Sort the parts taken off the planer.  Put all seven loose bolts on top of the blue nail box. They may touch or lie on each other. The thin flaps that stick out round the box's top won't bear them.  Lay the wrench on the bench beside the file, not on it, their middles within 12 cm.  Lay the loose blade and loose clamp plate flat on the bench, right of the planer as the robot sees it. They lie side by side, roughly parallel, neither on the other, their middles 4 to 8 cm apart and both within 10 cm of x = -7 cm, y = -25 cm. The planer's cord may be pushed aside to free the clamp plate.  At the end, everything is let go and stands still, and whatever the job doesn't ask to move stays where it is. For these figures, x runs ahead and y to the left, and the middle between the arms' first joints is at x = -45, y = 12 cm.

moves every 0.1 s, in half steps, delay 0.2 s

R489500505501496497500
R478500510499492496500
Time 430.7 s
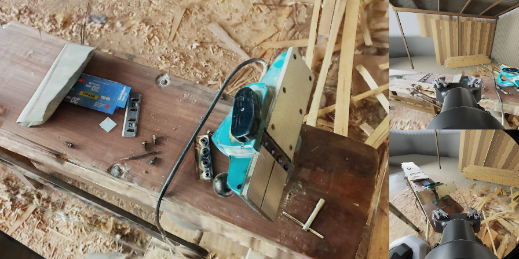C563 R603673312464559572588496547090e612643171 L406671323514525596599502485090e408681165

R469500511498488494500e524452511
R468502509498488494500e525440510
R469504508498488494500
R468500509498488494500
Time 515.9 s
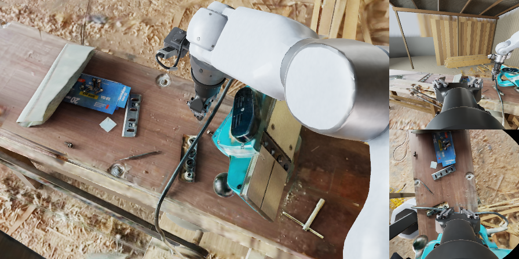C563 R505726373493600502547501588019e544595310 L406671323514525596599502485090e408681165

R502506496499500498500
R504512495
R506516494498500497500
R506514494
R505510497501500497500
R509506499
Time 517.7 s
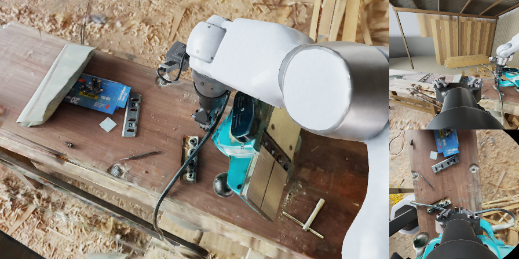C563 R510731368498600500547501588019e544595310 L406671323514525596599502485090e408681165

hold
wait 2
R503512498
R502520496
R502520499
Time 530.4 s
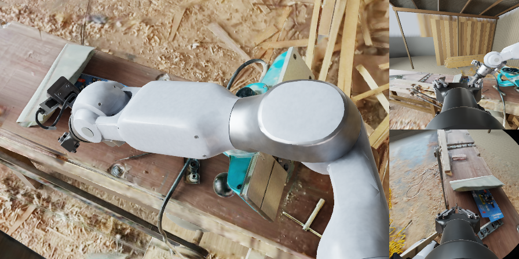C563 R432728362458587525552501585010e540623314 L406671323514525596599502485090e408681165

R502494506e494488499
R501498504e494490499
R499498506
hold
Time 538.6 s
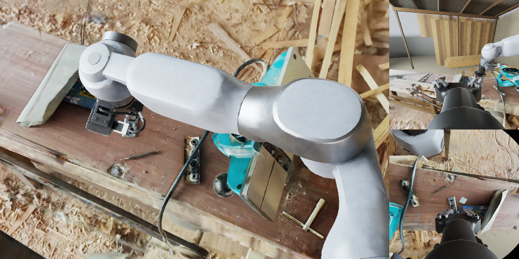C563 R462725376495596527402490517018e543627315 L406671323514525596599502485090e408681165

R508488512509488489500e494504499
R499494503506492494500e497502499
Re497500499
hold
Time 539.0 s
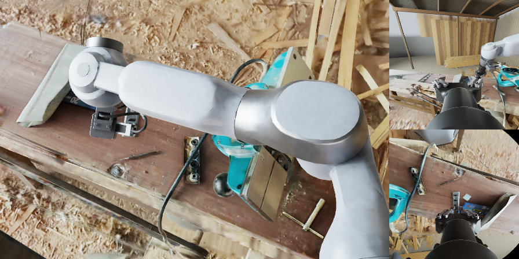C563 R464723378501594534400498506018e542627315 L406671323514525596599502485090e408681165

hold
hold
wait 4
R502512499497500499527
R502524499496500498527
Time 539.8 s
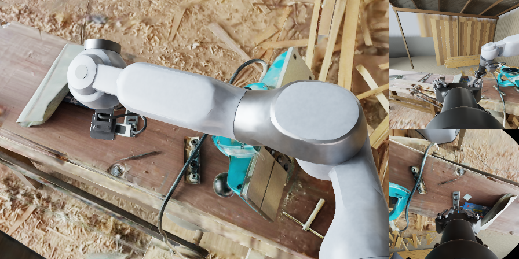C563 R463723378501594534400499506018e541628314 L406671323514525596599502485090e408681165

R502530503498502497518
R504524507499504498505
R506524508
R506526508497502499500
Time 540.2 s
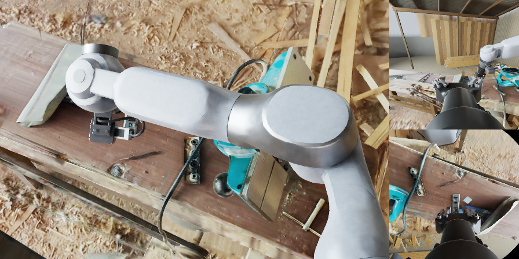C563 R463728376502595532400501505044e540632314 L406671323514525596599502485090e408681165

R503526505e502568489
R501524502
R502518503
R506512508
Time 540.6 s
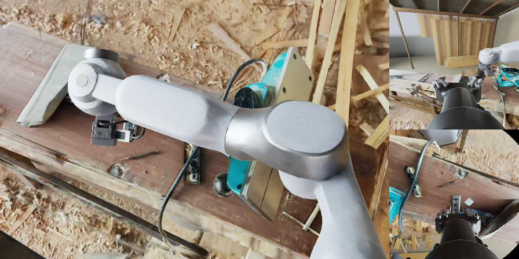C563 R463733376503595531400501505044e540640313 L406671323514525596599502485090e408681165

R505508504500502500460
R506504506500502500460
R505504504500502500468e502516496
R505504504500502500472e501516497
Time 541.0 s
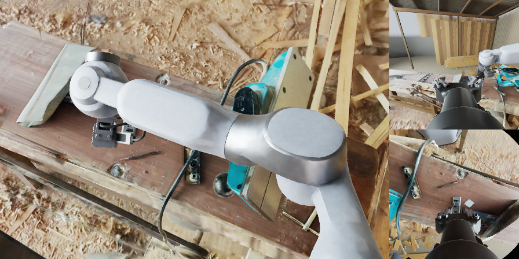C563 R463734377502595531400501505029e540644312 L406671323514525596599502485090e408681165

R505504504500504500472
R506504506500502500472
R513500501
R521496498
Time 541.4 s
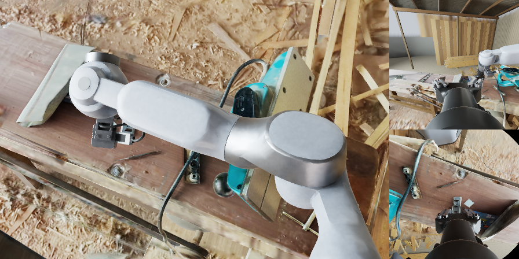C563 R463734377502595531400501505029e540644312 L406671323514525596599502485090e408681165

R524492496e519464511
R516490495e515454512
R520488501
R513494501
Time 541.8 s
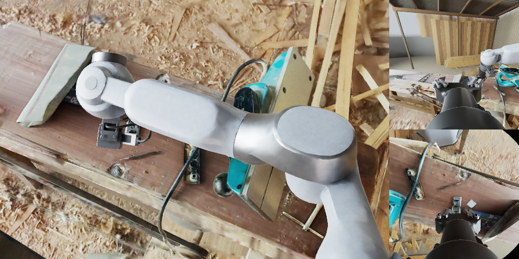C563 R466733376503595531400501505029e543641313 L406671323514525596599502485090e408681165

R509486499e504462507
R511474498e506450508
R514466507
R513472501
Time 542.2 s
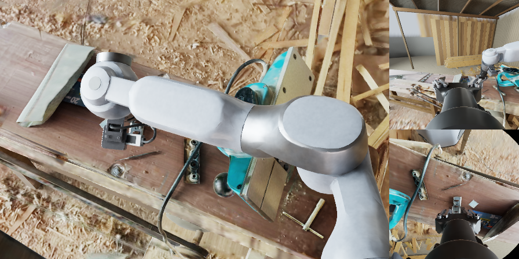C563 R469730375503595531400501505029e546635314 L406671323514525596599502485090e408681165

R511474498
R506482501e502472503
R499490503e497478502
R503496505
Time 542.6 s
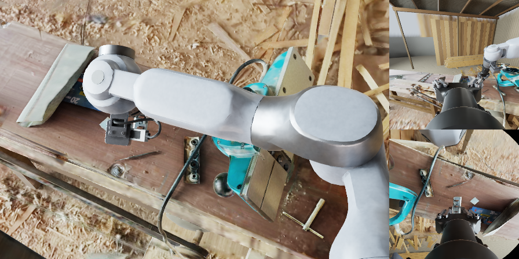C563 R470726375502595531400501505029e548631315 L406671323514525596599502485090e408681165

hold
hold
R511488505e506492501
R537462512502504499490e527468501
R573428516505506497490e558438500
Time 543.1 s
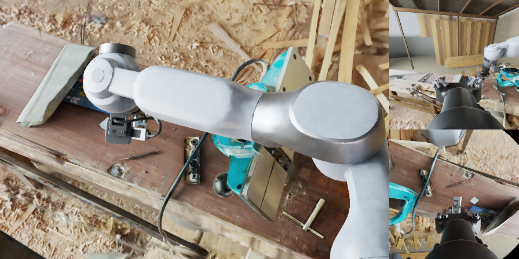C563 R471725375503595531400501505029e551626315 L406671323514525596599502485090e408681165

R607396513507508496490e588412492
R629378499504508495490e609396476
R639368478503510498490e621386458
R640368451503510498490e628388439
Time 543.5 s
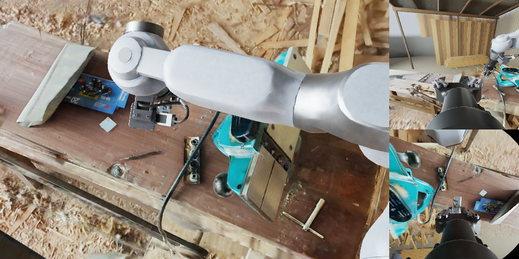C563 R492706377507594533401504511029e566612311 L406671323514525596599502485090e408681165

R635378425502510499490e627400421
R617396408499508503490e618420410
R596418403498508504490e605440409
R572438407498506504490e585460418
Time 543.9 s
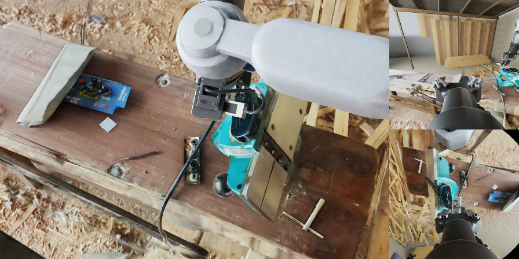C563 R520682363510594532402504520029e590593298 L406671323514525596599502485090e408681165

R550460424498504504490e561476433
R528478452e537488459
R511492481e513496484
R501498494
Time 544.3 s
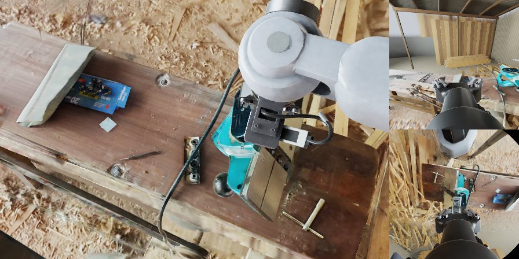C563 R532673348509595530403502523029e604586285 L406671323514525596599502485090e408681165

hold
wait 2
R513510506e509508496
R550546510501506502490e529528486
R595596509503512501490e555552471
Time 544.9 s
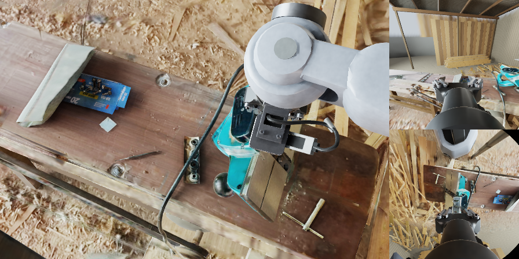C563 R533673348509595530403501523029e608588282 L406671323514525596599502485090e408681165

R630638491501516497490e571574455
R640662462498514497490e577584439
R636672430494510499490e575584422
R616664404494508502490e567576413
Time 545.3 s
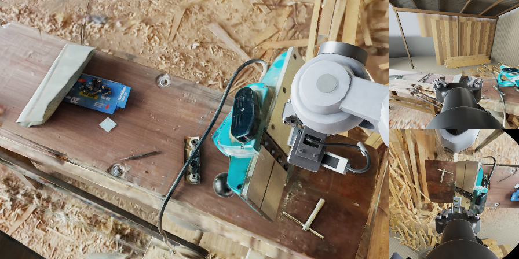C563 R557697348512594533405501532029e619599273 L406671323514525596599502485090e408681165

R590642393494506502490e554564414
R559606404494502502490e536548431
R529564435e521528455
R508524473e506510484
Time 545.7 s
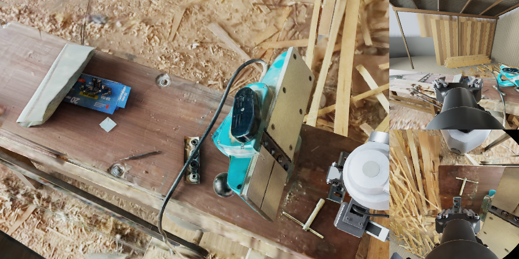C563 R578726329513595529407502536029e630612259 L406671323514525596599502485090e408681165

R499504496
hold
hold
hold
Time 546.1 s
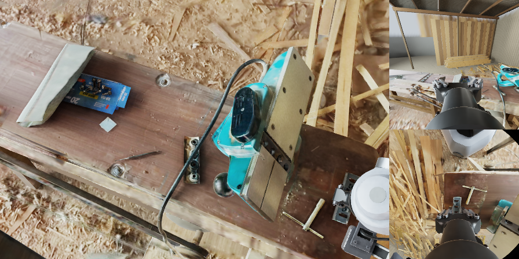C563 R579729326513595529407501536029e632614255 L406671323514525596599502485090e408681165

R499508503
R499516503
R504520499
R508516502
R509514503
R508514504
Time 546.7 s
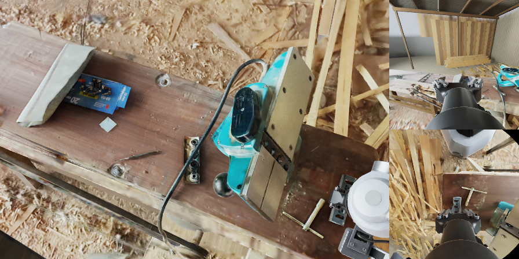C563 R577732325512595529406501535029e631614257 L406671323514525596599502485090e408681165

R508512504
R507506503500502500514
R508502504500502500514
R508490502499502498512
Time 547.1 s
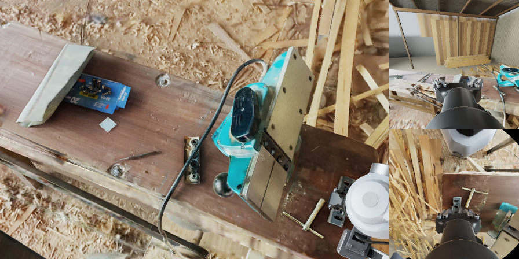C563 R577734326512595529406501535030e631614258 L406671323514525596599502485090e408681165

R506478498
R501470497
R495476496
R496490498
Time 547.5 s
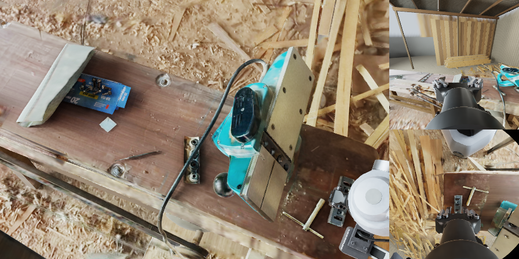C563 R579730325513595528407502536042e631614256 L406671323514525596599502485090e408681165

hold
hold
hold
R498500497e500500500
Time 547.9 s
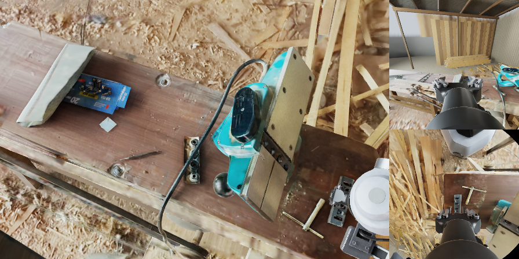C563 R578729325513595528407502536042e631614256 L406671323514525596599502485090e408681165

R488500493493506504500e496496512
R475500490487514509500e490492528
R470494498484518508500e483488543
R462494497482520509500e477488549
R453492495482520509500e475488550
R453490490481518508500e478490546
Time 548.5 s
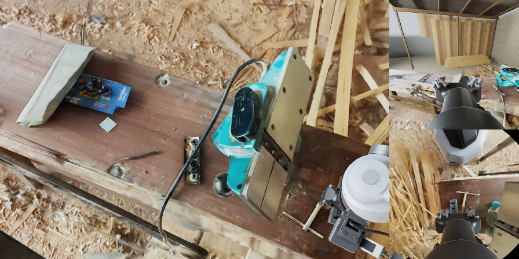C563 R570728321507599515412500547042e629612262 L406671323514525596599502485090e408681165

R460490493486514507500e481494537
R477492501491510504500e488496522
R496498505496506501500e495498511
R503500508
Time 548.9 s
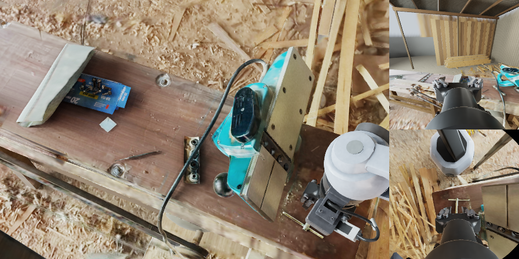C563 R561726318503600502417501555042e625610269 L406671323514525596599502485090e408681165

R505502504
R505502504
R503502505
R503500505
R503500505
R503502505
R503502505
R505500504
R505500504
R505502504
R503502505
R503500505
R506512506502500499485
R506524506502500499485
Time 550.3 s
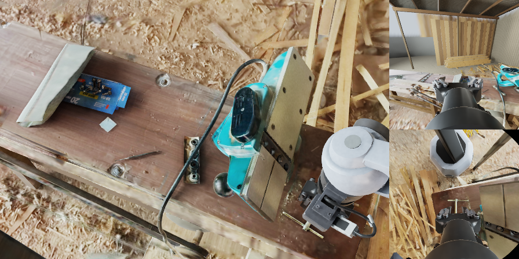C563 R561726318503600502417501556042e625610270 L406671323514525596599502485090e408681165

R507520503500502500490
R508516504
R507516507
R508522504
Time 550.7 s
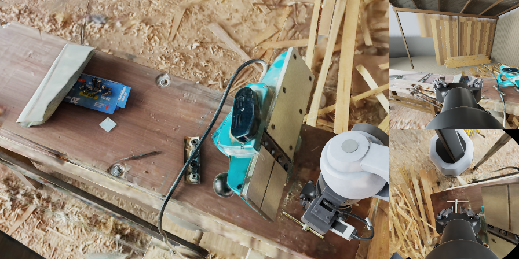C563 R560730318502600503417500555028e624611271 L406671323514525596599502485090e408681165

R506522506
R508520504
R506514506
R506508506501502497472
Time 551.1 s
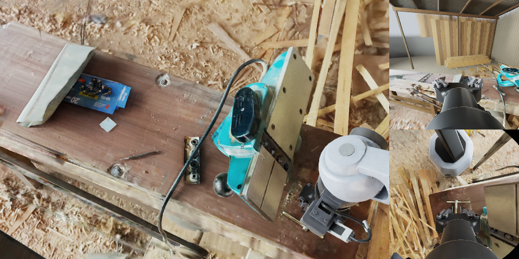C563 R560733318502600502417500555028e624612272 L406671323514525596599502485090e408681165

R507504507501502497472
R507504507500500500483
R506502506500500500492
R506502506502502499492
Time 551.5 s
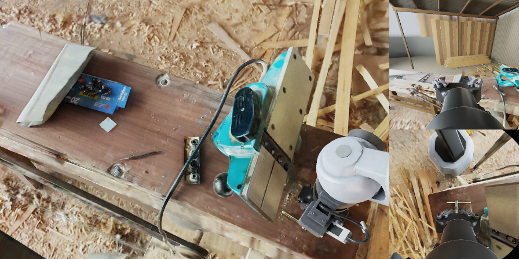C563 R560734318503600502417501555009e623612273 L406671323514525596599502485090e408681165

R506502506501502497492
R505490504
R505478504
R502472503
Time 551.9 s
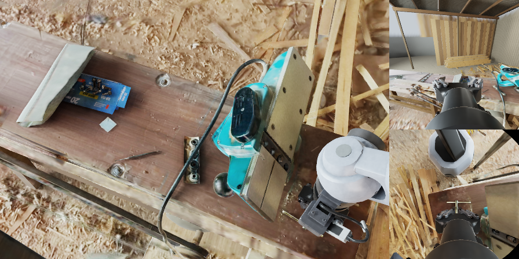C563 R561734319504600502417502556009e623612273 L406671323514525596599502485090e408681165

R498470501
R498470501
R497470502
R497484502
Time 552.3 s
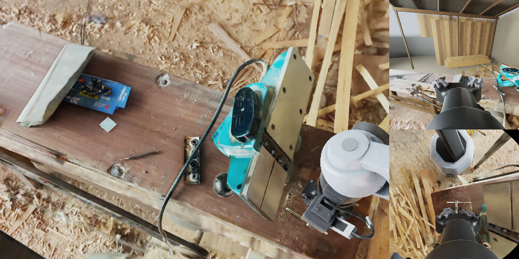C563 R562728319504600502417502556009e624611271 L406671323514525596599502485090e408681165

R498494501
hold
hold
hold
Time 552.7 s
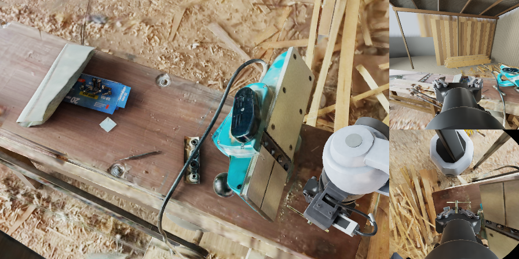C563 R562726319504600503417502556009e625609269 L406671323514525596599502485090e408681165

hold
R501490502e501496494
R507468503e504484485
R514438503e508470473
R519416500502502499492e512460461
R518404498e512460453
R514406493e511466452
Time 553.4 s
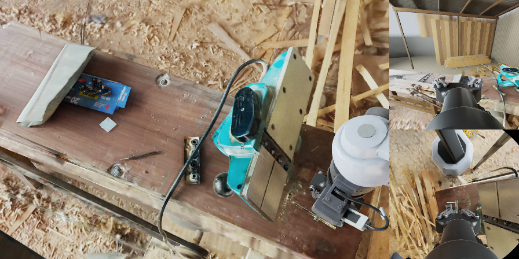C563 R564714319504600502418502557009e626605265 L406671323514525596599502485090e408681165

R511416491e511472455
R508434490501498502492e508482461
R504458492e507490474
R503484498e502496489
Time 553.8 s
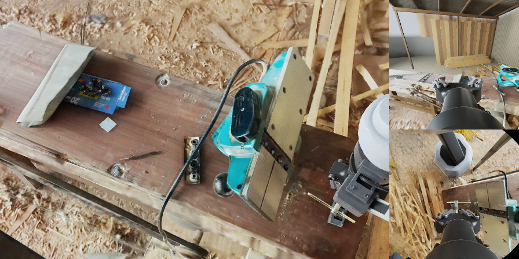C563 R566697316504600502417502556009e628599257 L406671323514525596599502485090e408681165

hold
hold
hold
hold
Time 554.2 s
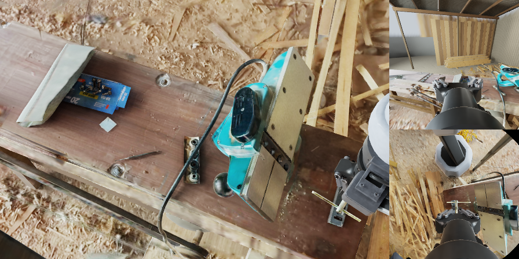C563 R567695316503600503417501556009e628597256 L406671323514525596599502485090e408681165

R498496508e497494507
R494484528501498497492e483476525
R486468559503496493492e463454553
R469452588503492491492e443440576
R442444601504488492492e422436592
R408442604504486495492e405440599
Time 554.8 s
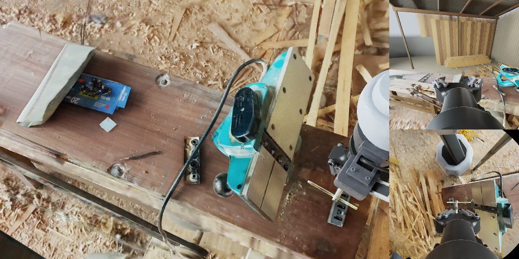C563 R562689325507600503415505552009e621590265 L406671323514525596599502485090e408681165

R372446597503484501492e388450603
R346454583501482504492e379462597
R336464560499480506492e382476586
R345474538500482507492e394488568
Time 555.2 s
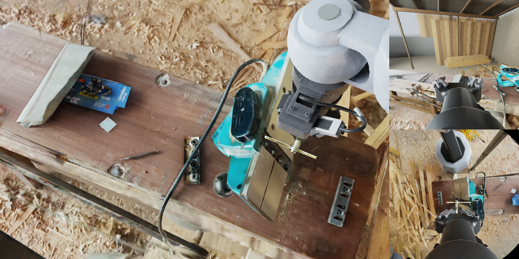C563 R537679342507600504409505540009e601580283 L406671323514525596599502485090e408681165

R373484522498486508492e417496548
R420490512499492506492e449500529
R469496511e479502512
R493498507
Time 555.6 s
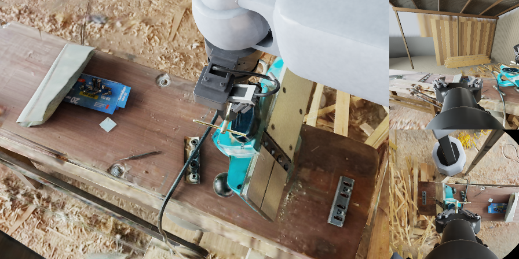C563 R511676346503600503404502529009e583577294 L406671323514525596599502485090e408681165

R500498507
R499498506
R501498504
R501498504
R499498506
R499498506
R501498504
R501498504
R499498506
R499498506
R501498504
R501498504
R492508517501500502492e492510510
R470532549504494499492e467532534
R438566584508488497492e435566562
